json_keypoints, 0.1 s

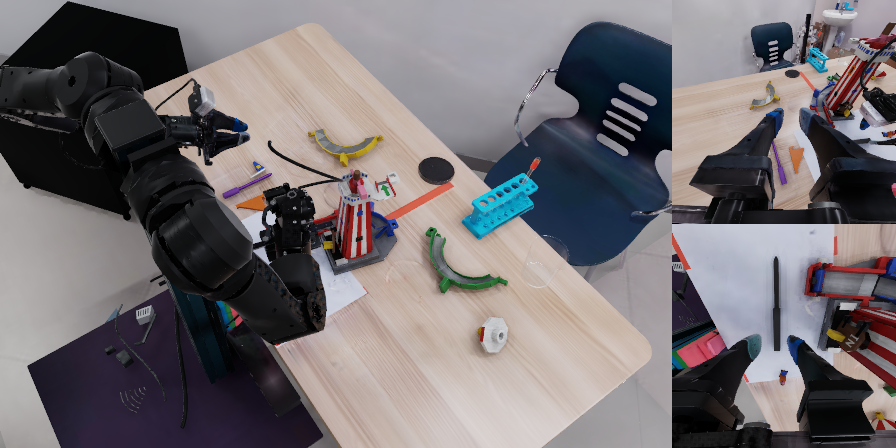R 199 10 62, 2 20 -98, 97 -23 -2, 33. L 236 215 202, 90 -34 -27, -35 -94 0, 19. Camera -98 -572 1094, 33 47 -82, 83 -56 1
{"right": {"points": [196.0, -14.1, 179.5, 172.9, 15.9, 62.6, 224.2, 4.0, 61.3]}, "left": {"points": [127.9, 255.7, 234.2, 229.4, 196.9, 202.2, 243.2, 233.9, 202.2]}}

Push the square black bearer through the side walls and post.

{"right": {"points": [196.6, -13.4, 178.4, 172.9, 16.0, 61.4, 225.0, 4.2, 60.0]}, "left": {"points": [128.0, 255.7, 234.4, 229.3, 196.3, 202.3, 243.4, 234.0, 202.2]}}
